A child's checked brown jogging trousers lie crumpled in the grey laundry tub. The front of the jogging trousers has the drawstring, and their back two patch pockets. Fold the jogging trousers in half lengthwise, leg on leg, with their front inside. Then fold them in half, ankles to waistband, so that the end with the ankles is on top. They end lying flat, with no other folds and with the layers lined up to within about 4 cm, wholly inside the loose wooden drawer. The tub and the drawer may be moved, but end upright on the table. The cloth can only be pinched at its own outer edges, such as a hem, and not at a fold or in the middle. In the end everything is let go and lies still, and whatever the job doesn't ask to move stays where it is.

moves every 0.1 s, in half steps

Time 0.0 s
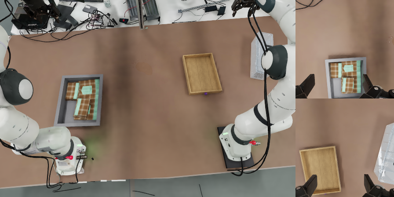C567 R626699465502600497600498501089e627637346 L363678430505600503600495501088e366633311

R491504487503492505500 L501522480498500501495
R480508473509484511500 L502544460496500501495
R476512463512482514500 L502556448
R484510472508488509500 L500536464500502500500
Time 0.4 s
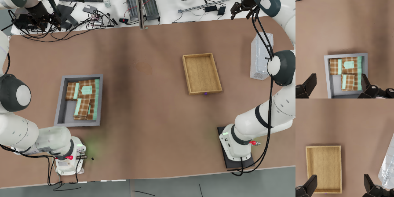C567 R622700460495600502599505511089e628633338 L363686423504600501600496500083e367631305

R484512479506488508492 L501536466498502501495
R477512477508484512492 L502544460496502501495
R475512466512482514494 L504556452
R487506473508488509500 L501536466500500500500
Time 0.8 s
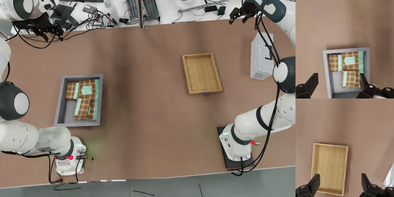C567 R618702454487599507597511522080e629630329 L364695415504600498600496499078e369629297

R485510477506490508500 L501534466498500501495
R477512477508484512500 L502542460496502501495
R475512466512482514500 L503556450496502501500
R485506474508488509500 L501536466
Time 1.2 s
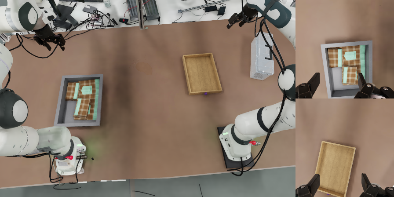C567 R614703449479597511593517533081e631629322 L364704406503600495600497499073e370629291

R485508477507488507493 L502534467498500501495
R477512477509484511493 L502542460496500501495
R475514466512482514494 L503556450
R485506474507488510500 L502536467500502500500
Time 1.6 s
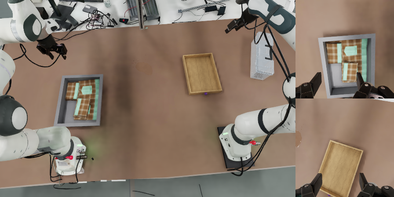C567 R610705443470594514587521545074e632628314 L364713398503600492600497499068e371628285

R485508477506490508500 L503534465498502501494
R477510477509484511500 L502542460496502501494
R475512466512482514500 L503556450
R486506476507488510500 L502536467501500502500
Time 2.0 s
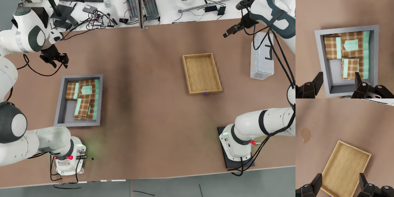C567 R606707438462591516580524555074e634628308 L365722390502599490600498498062e372628280

R483506478506488508492 L504532466498500501495
R476510475509484511492 L504540459496500501495
R474512464512482514494 L503556450496500501500
R486508476507488510500 L502536467
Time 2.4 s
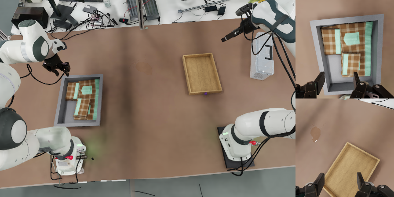C567 R602709432453587516572526565065e636628303 L365731381501599487600498498057e373629275

R484506479507488510500 L502532467498502501495
R479508476509484511500 L502542460496502501495
R476512463509482513500 L502558448
R483506475507490510500 L502536467499502503500
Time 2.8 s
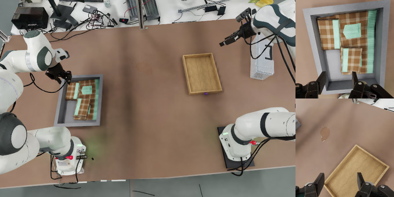C567 R598710427445582515562527574066e638629299 L365740373501599485600499497052e374629272

R481506479507488510493 L504532466498502501495
R478510474509484511493 L503540462496500501495
R476512463509482513494 L500556450496500501500
R486506476508488509500 L502536467
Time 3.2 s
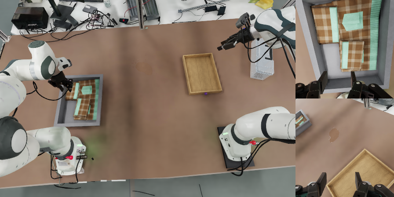C567 R594712421438577513551527581059e640630296 L366749365500598482600499496047e374630270

R484504479507488510500 L505532468498502501495
R478508474509484511500 L505542461497500502495
R475512466509482513500 L503556450497500502500
R483506475507490510500 L501536468
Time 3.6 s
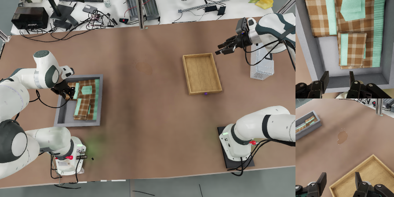C567 R590714416431572511540526588059e643630294 L366757356499598479600500495042e375630268

R485504477507488510492 L501532468500502500495
R480506473509484511492 L503540462497502499495
R475512466509482513494 L505558449496500501500
R485508477507488510500 L505538468
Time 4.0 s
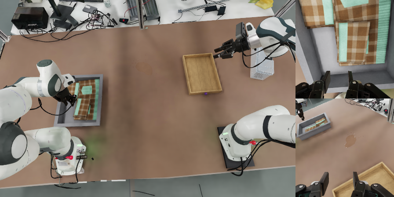C567 R586715411425566507528523593051e646631293 L367766348498597477600501495037e375630267

R478508467509484513500 L503512491
R467510454515474519500 L502498503
R461516444514470522493
R464516449516472521493
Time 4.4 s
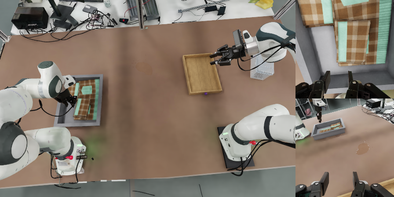C567 R579718401417555498508515599047e649632293 L367767347498597477600501495037e375630267

R466512453515474519490
R472514461511480517500
R477510469509484513500
R487506484504490507500
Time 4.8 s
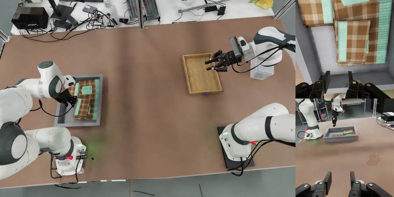C567 R574720393412547490492507599040e651632295 L367767347498597477600501495037e375630267

R490504485503492505500
R490502485504492507500
R489506483504492507500
R489506488503492505500
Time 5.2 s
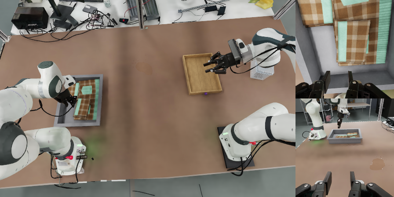C567 R572721390411544486486504599040e651632297 L367767347498597477600501495037e375630267

R491504489503492505500
R492504491503494505500
R492504488503494505500
R492502488503494505500
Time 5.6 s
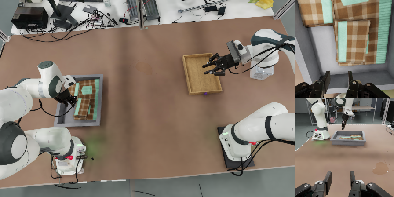C567 R570722388411542483481501598040e651632298 L367767347498597477600501495037e375630267

R494502494
hold
hold
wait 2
L500530500
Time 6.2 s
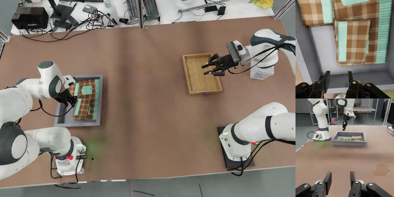C567 R570722387410541482480500598040e651631299 L367767347498597477600501495037e375630269

L500560500500502500500
L498578501
L495544503
L493528504501502502500
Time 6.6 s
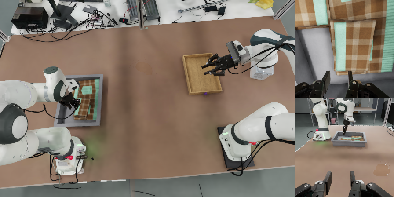C567 R570722387410541482480500598040e651631299 L367779347498597477600500494037e373628282

L497528502
L497542499
L497530502
L495516503
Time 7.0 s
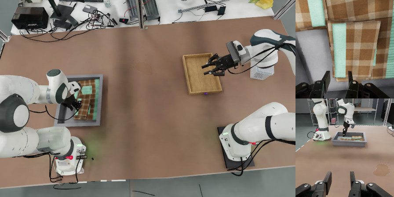C567 R570722387410541482480500598040e651631299 L367786347498597477600500493037e372629290

L497514502
L496520501
L497514502
L497508502
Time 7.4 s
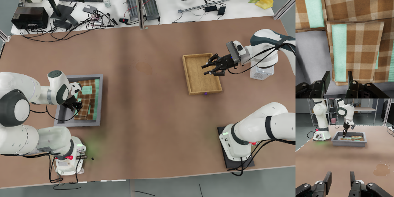C567 R570722387410541482480500598040e651631299 L367789347498597477600500493037e371629294

L497508502
L497514499
L497516502
L497510502
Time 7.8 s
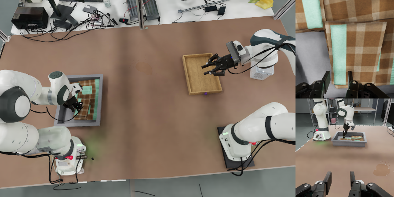C567 R570722387410541482480500598040e651631299 L367791347498597477600500493037e370629297

L497504502501502502464
L497500502501502502464
L498498501500500500467
L497498499500500500477
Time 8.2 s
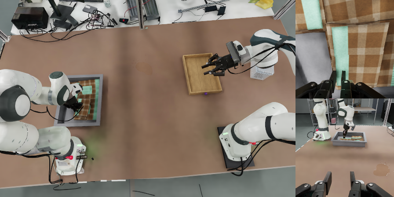C567 R570722387410541482480500598040e651631299 L367791347498597477600501493013e370629298

L497498499500500500488
L498498501500500500489
L497500499500500500489
L499500498500500500489
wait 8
L502452506500510500490
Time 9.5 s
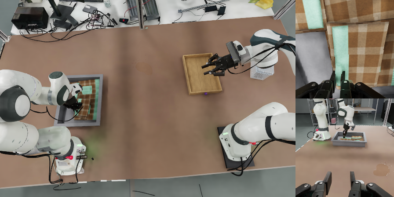C567 R570722387410541482480500598040e651631299 L367790348497597477600501491012e371629294

L504404509500518500490
L506370508498520501490
L505378504497520499490
L504392507496518498490
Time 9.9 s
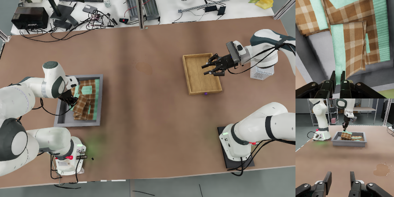C567 R570722387410541482480500598040e651631299 L367766350493597478597502476012e375630268

L504390509498518497490
L507384507499520498490
L504384507500520500490
L503386508497520502490
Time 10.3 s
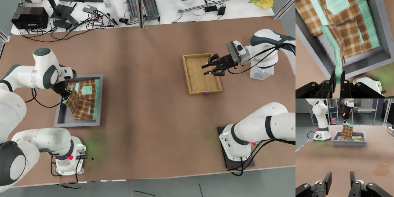C567 R570722387410541482480500598040e651631299 L368742352490597479592501462012e375634253

L503388508495520503490
L504386509496522508490
L503386508498526511490
L504386507496526512490
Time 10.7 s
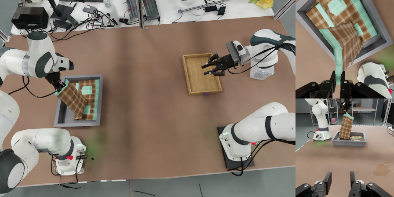C567 R570722387410541482480500598040e651631299 L368718354480596480584506445012e374636249

L503386508496526512490
L502384511496526512490
L504386509496524512490
L508388509494526513490
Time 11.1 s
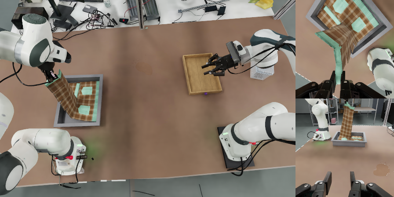C567 R570722387410541482480500598040e651631299 L369693355468593484570512430012e373636250

L511386509494526513490
L516388509501526516490
L517390508508528516490
L525396505513528520490
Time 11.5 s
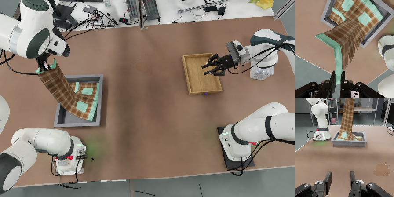C567 R570722387410541482480500598040e651631299 L372670358455589495553522418012e373635251

L526400502516528521490
L528404506516528521490
L527406504515526519490
L530408506514526522490
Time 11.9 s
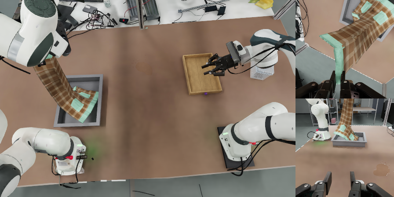C567 R570722387410541482480500598040e651631299 L377649359443581517530539413012e372637248

L535410506516528521490
L539412505518526519490
L542412506518526519490
L553410508519524518490
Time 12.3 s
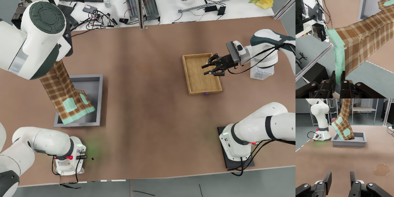C567 R570722387410541482480500598040e651631299 L386629360438568540506554416012e372638246

L563408511522522514490
L570408511523522513490
L575414512523524516490
L584424514523524516490
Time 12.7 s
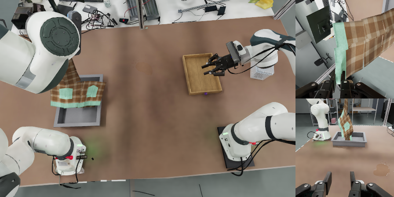C567 R570722387410541482480500598040e651631299 L401610362440552561485568428012e374637247

L587426512524522515490
L594434515523518513490
L598442514524516511490
L587456515519512507490
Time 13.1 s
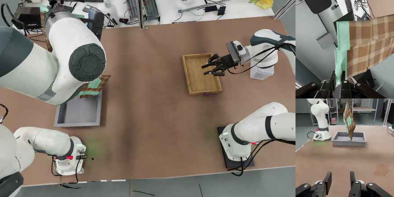C567 R570722387410541482480500598040e651631299 L421597364446534577470577444012e377636250

L571466513514510507490
L564472510512510507490
L548482507509508503490
L548484507509506503490
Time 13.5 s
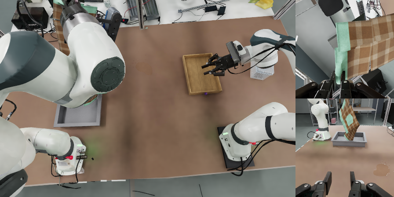C567 R570722387410541482480500598040e651631299 L432591365450525583463581454012e381635253

L559478509513508506490
L574476511514510507490
L542488508507506503490
L540488507506504501490
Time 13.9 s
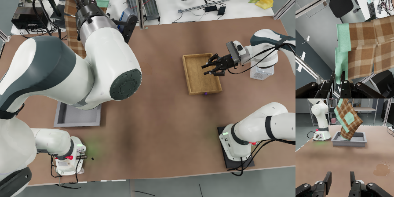C567 R570722387410541482480500598040e651631299 L444588367454517587458583462012e385635256

L556484508506504501490
L563484508507504503490
L557486510506502501490
L565484507507504500490
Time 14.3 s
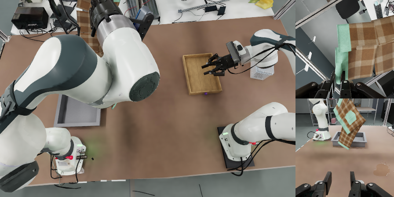C567 R570722387410541482480500598040e651631299 L456584368457511590456584468012e391634262

L549490506
L543492507504502502490
L552488506504504502490
L541492504
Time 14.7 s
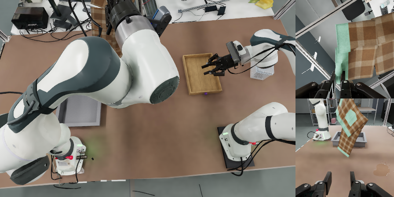C567 R570722387410541482480500598040e651631299 L466582369459507591454584472012e398636266

L530494506503500501490
L531492503503504501490
L532494505
L525498505502502499490
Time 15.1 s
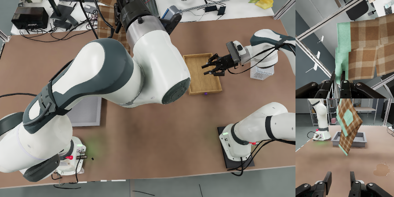C567 R570722387410541482480500598040e651631299 L472581370460504591453585475012e404638268

L521494503
L519494504501502502490
L514498503
L514500503
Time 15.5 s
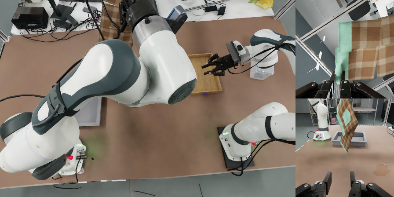C567 R570722387410541482480500598040e651631299 L476581370460503592452585477012e407640269

L514496503502502499490
L515496504
L509500503
L504498502
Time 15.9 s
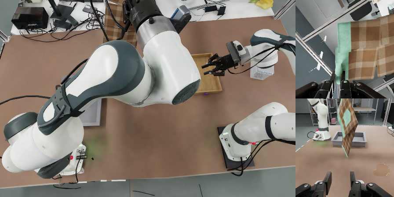C567 R570722387410541482480500598040e651631299 L478580370461502592452585478012e410641269

L506498501
L506500501
hold
hold
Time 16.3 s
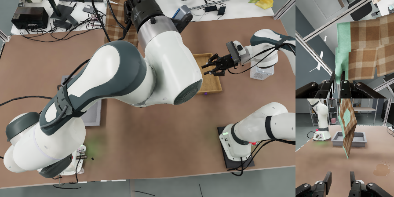C567 R570722387410541482480500598040e651631299 L479580370461502592452585478012e410641270

hold
hold
hold
hold
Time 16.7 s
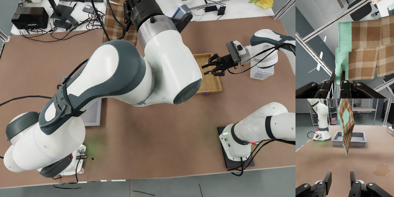C567 R570722387410541482480500598040e651631299 L479580370461502592452585478012e410641270

hold
hold
hold
hold
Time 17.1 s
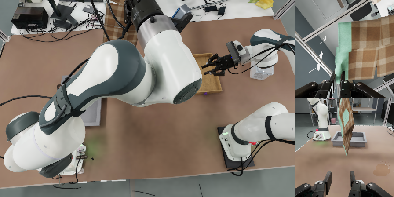C567 R570722387410541482480500598040e651631299 L479580370461502592452585478012e410641270

hold
hold
hold
hold
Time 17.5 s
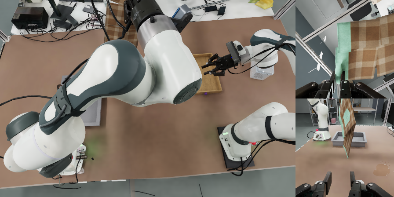C567 R570722387410541482480500598040e651631299 L479580370461502592452585478012e410641270

hold
hold
hold
hold
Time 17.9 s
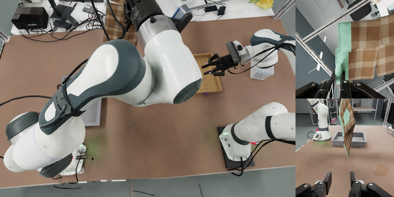C567 R570722387410541482480500598040e651631299 L479580370461502592452585478012e410641270

hold
hold
hold
hold
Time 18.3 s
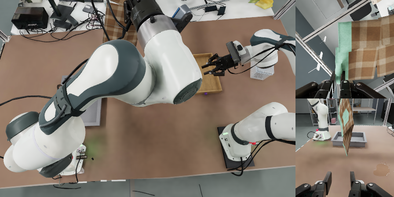C567 R570722387410541482480500598040e651631299 L479580370461502592452585478012e410641270

hold
hold
hold
hold
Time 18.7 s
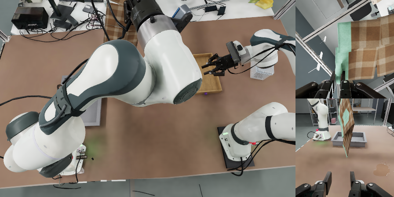C567 R570722387410541482480500598040e651631299 L479580370461502592452585478012e410641270

hold
hold
hold
hold
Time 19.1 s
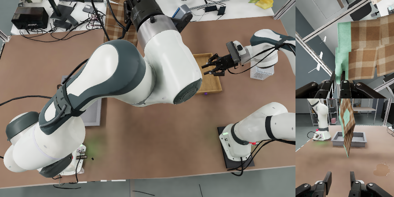C567 R570722387410541482480500598040e651631299 L479580370461502592452585478012e410641270

hold
hold
hold
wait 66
R480514499498496494500 L505506489
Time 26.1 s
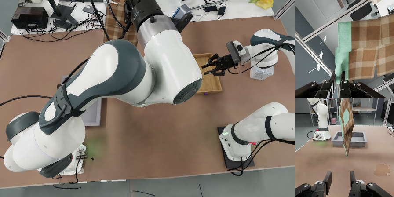C567 R569722387411541482480500598040e651631300 L479580370461502592452585478012e411641270

R459528496497490485500 L512510478
R444538499497488481500 L513514470
R446534502498488482500 L513516470
R452530500497490485500 L511514473
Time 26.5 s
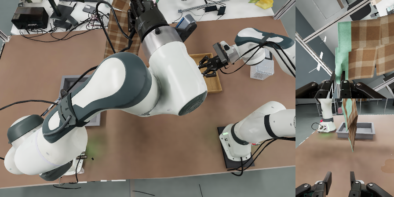C567 R559729386419552473472505596040e644629308 L482583364461502592452585478012e411642267

R451532499497490485500 L511514473
R448534498496490483500 L511516473
R450534500496490483500 L511516473
R450532500497490485500 L518524462
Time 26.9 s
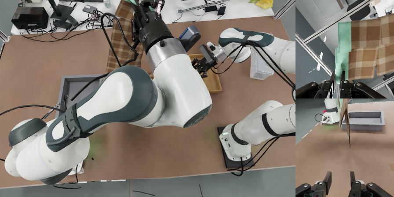C567 R549737385428560466465511593040e636628316 L485586359461502592452585478012e412643265

R451532499499490484500 L525530447
R472518502498494489500 L516520463
R469518501498494489500 L514520464
R466524499497492488500 L517528465
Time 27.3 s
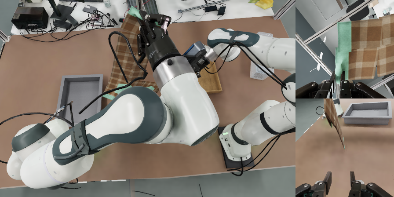C567 R541741384435566461461516591040e629629322 L489591350462503592452585478012e414646261

R469522497498492489500 L514522467
R467522500499494491500 L515526461
R469520501498494489500 L517534465
R469520497498492489500 L516530466
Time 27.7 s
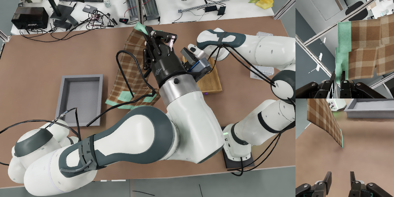C567 R534746384443570457458520588040e621630327 L493597342461503592452585478012e415648257

R460524498498492487500 L514528467
R464524500497492485500 L512528475
R452528493496488483500 L513530472
R448532491496488483500 L512530468
